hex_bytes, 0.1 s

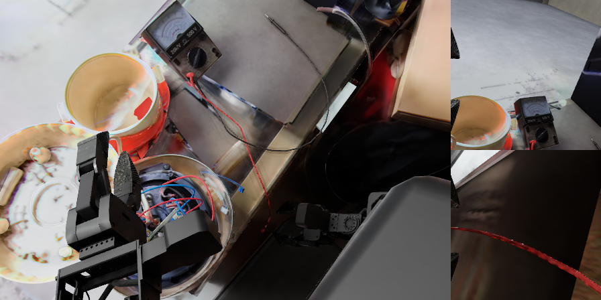R 132 1062 120, -62 77 14, 22 0 98, 48. L -156 540 166, -16 46 88, 38 85 -37, 43. Camera 907, 0 96 29, 100 0 0

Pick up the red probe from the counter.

7F27FF83A8008008008008008008008008008008D3
